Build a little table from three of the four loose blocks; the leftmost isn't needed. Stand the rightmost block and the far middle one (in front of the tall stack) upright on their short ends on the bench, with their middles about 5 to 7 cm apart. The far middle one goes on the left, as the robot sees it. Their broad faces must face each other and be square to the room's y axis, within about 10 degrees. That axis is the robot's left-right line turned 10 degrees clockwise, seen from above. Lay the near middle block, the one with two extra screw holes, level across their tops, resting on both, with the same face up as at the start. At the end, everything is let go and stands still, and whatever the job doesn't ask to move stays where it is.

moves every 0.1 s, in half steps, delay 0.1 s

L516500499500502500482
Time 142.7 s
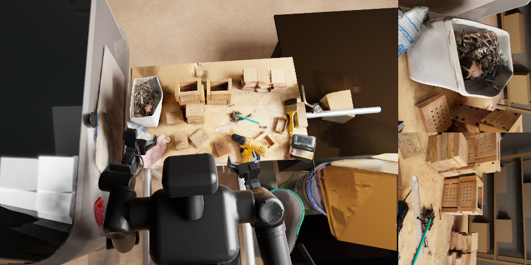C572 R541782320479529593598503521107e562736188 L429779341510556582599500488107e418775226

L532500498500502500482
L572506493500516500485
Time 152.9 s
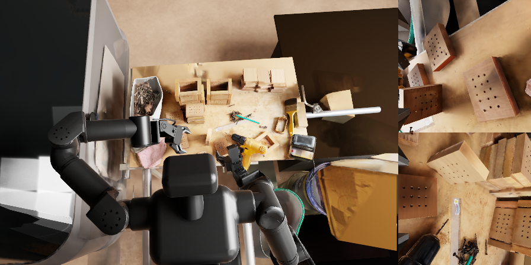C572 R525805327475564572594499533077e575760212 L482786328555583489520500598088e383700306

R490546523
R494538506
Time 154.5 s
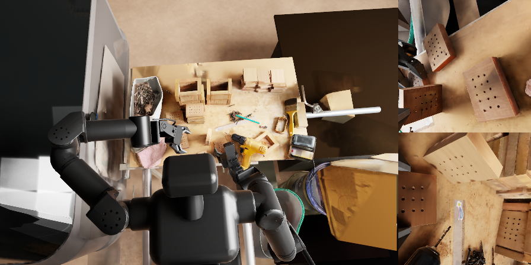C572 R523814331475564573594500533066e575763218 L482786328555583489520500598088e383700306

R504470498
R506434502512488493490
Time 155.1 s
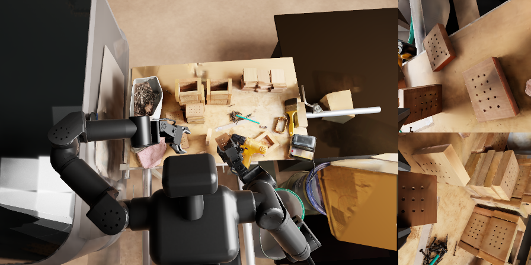C572 R525797332469553579584477549066e590755221 L482786328555583489520500598088e383700306

R498482494547438455490
R500490496549440453490
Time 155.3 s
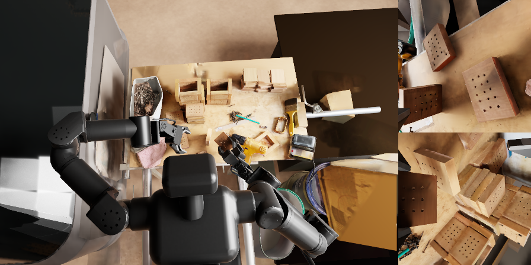C572 R525793332460544580567455559066e602746227 L482786328555583489520500598088e383700306

R500494498549440453490
R500494502549440453490
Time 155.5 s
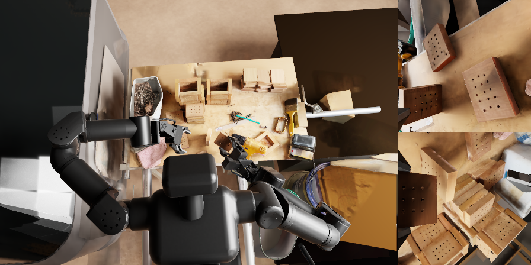C572 R524792332449537578545434561066e611738234 L482786328555583489520500598088e383700306

R500494506551440452490
R501494508551440454490
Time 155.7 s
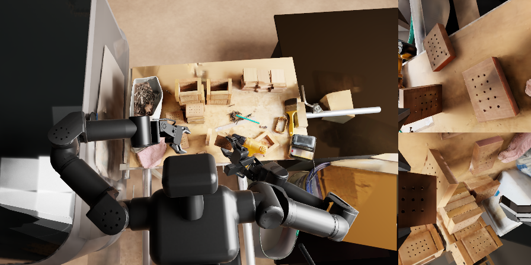C572 R524791332439533572519418554066e616731243 L482786328555583489520500598088e383700306

R501496508551442454490
R499498510551442454490
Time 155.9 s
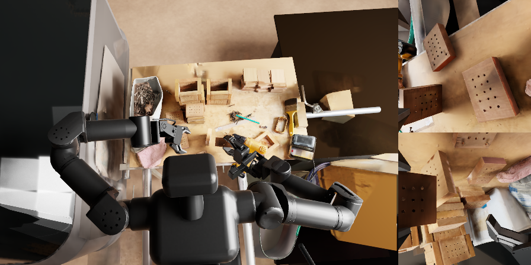C572 R524790332429531564495408539066e619726251 L482786328555583489520500598088e383700306

R497498510551442456490
R499498514553442456490
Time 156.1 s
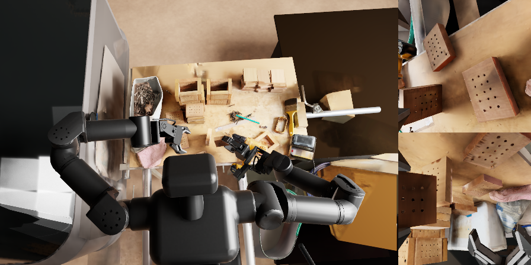C572 R523790332422532553473405518066e619723256 L482786328555583489520500598088e383700306

R499498516553442456490
R499498518551444456490
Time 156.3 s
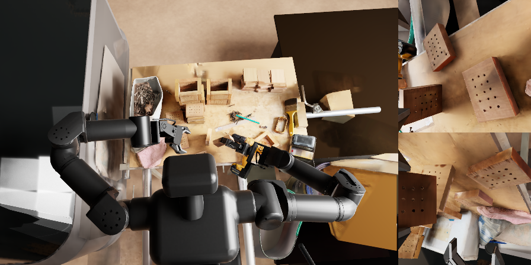C572 R523791332417537542457410493066e619723259 L482786328555583489520500598088e383700306

R498498522553446458490
R495498520553444458490
